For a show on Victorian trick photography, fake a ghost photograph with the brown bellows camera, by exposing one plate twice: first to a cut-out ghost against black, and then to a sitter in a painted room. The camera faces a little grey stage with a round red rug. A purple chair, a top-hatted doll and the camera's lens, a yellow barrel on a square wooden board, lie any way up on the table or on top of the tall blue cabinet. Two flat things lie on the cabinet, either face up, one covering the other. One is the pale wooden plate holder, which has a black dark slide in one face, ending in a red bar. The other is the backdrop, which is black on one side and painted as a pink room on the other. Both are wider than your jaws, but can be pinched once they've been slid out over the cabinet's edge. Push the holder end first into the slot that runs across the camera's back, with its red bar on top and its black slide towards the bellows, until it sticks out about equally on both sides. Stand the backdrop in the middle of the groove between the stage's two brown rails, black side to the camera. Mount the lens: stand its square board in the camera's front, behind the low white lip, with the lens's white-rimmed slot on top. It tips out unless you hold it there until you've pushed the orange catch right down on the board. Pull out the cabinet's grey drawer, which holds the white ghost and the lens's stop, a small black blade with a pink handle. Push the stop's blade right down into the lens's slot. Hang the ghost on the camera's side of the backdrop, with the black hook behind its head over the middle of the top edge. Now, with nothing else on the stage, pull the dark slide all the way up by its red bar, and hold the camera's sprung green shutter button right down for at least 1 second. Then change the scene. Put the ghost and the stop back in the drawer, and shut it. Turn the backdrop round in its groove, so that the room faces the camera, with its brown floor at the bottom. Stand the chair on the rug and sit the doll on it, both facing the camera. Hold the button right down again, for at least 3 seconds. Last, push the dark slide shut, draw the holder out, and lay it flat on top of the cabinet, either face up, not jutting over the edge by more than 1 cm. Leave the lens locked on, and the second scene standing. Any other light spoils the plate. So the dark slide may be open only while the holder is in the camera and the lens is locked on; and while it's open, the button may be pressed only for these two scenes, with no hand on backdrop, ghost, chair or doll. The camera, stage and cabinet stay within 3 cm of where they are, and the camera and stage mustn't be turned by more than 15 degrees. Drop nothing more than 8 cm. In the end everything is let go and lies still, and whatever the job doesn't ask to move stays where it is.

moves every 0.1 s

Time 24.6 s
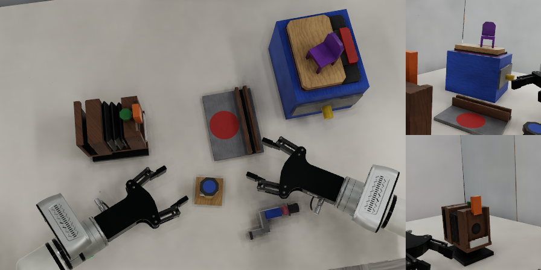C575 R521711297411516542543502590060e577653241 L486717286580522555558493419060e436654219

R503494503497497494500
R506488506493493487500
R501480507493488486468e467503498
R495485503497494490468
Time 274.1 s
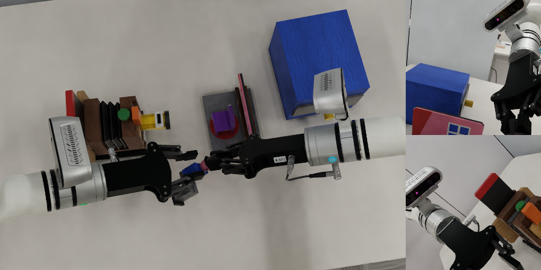C575 R501689291406534494521569569016e593644248 L497691290592531522529483406029e410627236

R499498502
R499499502
L491497498
L481494496
L474493495
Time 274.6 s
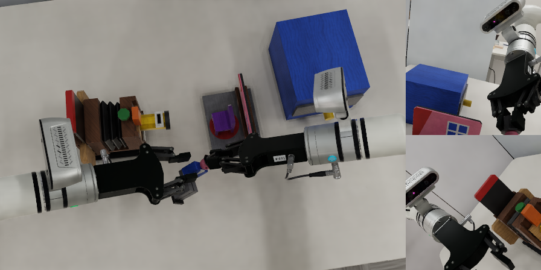C575 R501688291406534494521569569016e594644247 L493690289593531522528483406029e408626235

L475493495
R500501503499505497490 L471499492501496503500
R501503506498509494490 L466505489502492507500
R503506505498509493490 L465509489502490508500e475488463
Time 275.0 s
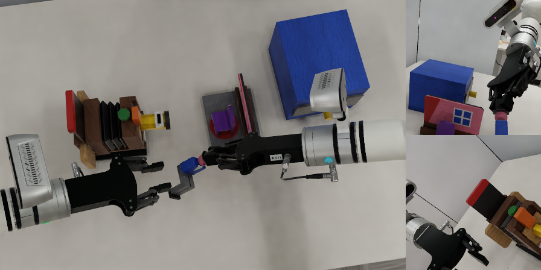C575 R500689293407538501529570565016e596645244 L482689285589535528534486407029e401622227

R503507506498510492490 L465512489502489509500e479491461
R503506507497512491490 L467518485502489510500
R503505506498509493490 L473516487501491508500
R504505507499509492490 L473516488501491508500
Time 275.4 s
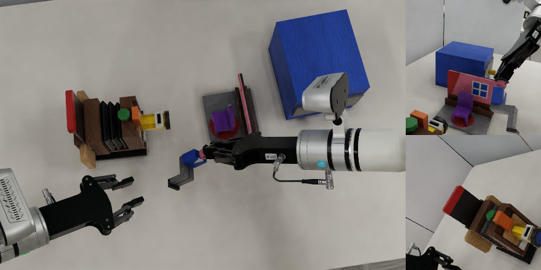C575 R501690296413548512546569556016e600644241 L471695280580544540548494412029e395619213

R503506507498511491490 L471517486503490509500
R503504506500508493490 L474516486501491508500
R503505507499510492490 L487509492499495504500
R503507508497513489490 L496501499
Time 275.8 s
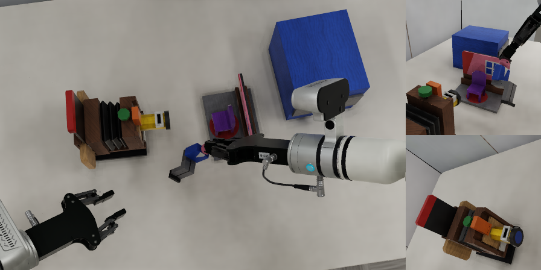C575 R501693298422558523562566542016e602643241 L465699276573549548555499417029e393618204

R502504510499513488490
R502504511499513488490e478513501
R499505508497513489490e470517501
R498504508497514490490
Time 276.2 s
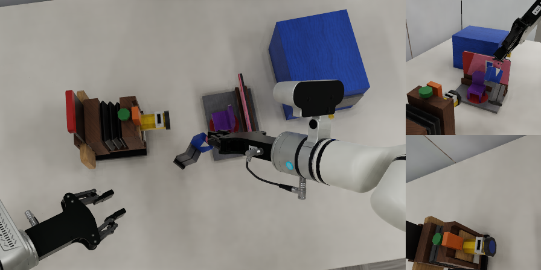C575 R503695303439571535579556524016e594646243 L464699276572550548556499417029e393618204

R498504508497514489490
R498504508497514489490
R497503508497513489490
R498503508496513489490
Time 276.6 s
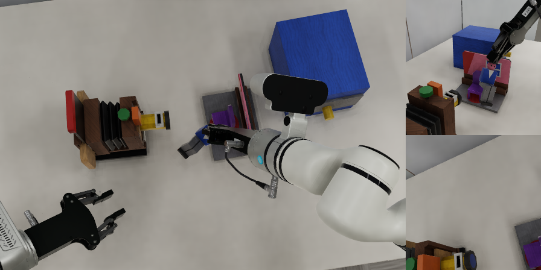C575 R504697306460582541590543503016e580649248 L464699276572550548556499417029e393618204

R498503509496514489490e467489529
R498503508496514489490e468484530
R500502510497513489490
R500502510497514489490
